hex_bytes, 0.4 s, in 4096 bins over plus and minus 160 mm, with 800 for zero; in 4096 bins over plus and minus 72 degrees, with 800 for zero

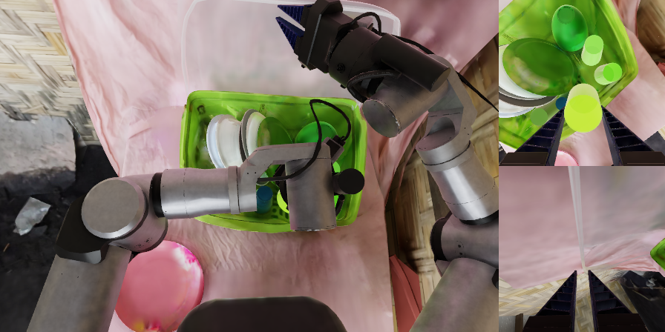R 107 463 493, -52 28 81, -2 94 -34, 21. L 184 710 234, 22 92 31, 78 2 -62, 58. Camera 945, 9 92 37, 100 -10 0

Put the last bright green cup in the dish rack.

8018017FF800800800CC28318508447E280881095C
